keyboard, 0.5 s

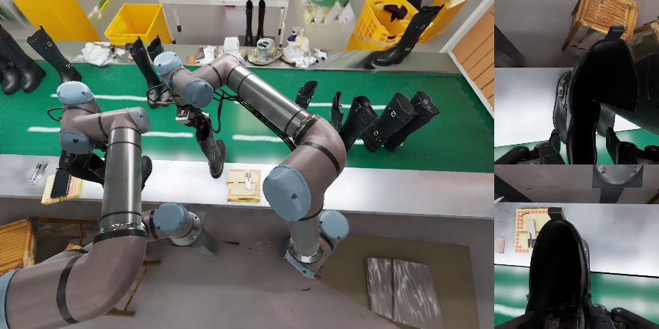R -195 686 547, 11 99 1, -99 11 2, 7. L -540 705 455, -21 98 3, -97 -21 7, 54. Camera 1007, 0 88 48, 100 -1 0

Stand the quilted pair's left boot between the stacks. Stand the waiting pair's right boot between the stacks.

R> a1 f5 s67 x7 L> a51 r67 s80 q9 l5 z16
